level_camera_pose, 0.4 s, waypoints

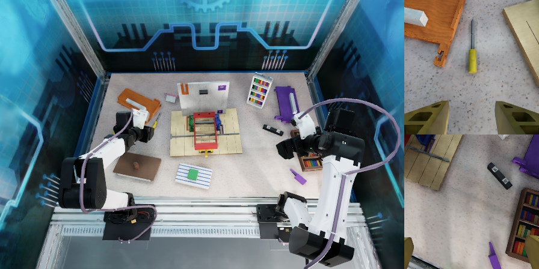R 300 691 350, -23 82 52, 91 0 41, 92. L -274 868 507, 18 75 64, 96 -1 -27, 37. Camera 942, -2 88 48, 100 2 0
R575673337477582552591500541092 L432717377518575564596499473037

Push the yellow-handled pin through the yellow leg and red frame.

R575673337477582552591500541093 L434727386518573566596501473038
